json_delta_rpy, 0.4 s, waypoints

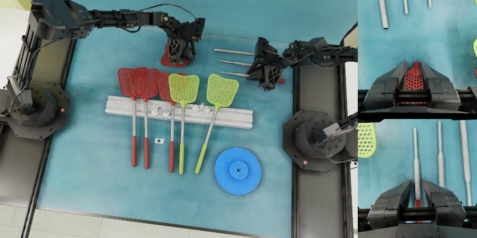R 221 -249 15, 2 56 -83, 100 -7 -2, 18. L 274 -32 15, -9 -56 -83, -99 14 2, 20. Camera -239 -27 897, 29 2 -96, 11 -99 1

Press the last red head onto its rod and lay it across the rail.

{"right": {"position": {"x": 0.2, "y": -0.2, "z": 0.0}, "rotation": {"roll": 0.1, "pitch": 0.0, "yaw": -0.1}, "grip": 0.00}, "left": {"position": {"x": -2.8, "y": -2.1, "z": -0.2}, "rotation": {"roll": 0.3, "pitch": -0.1, "yaw": -0.6}, "grip": 0.00}}
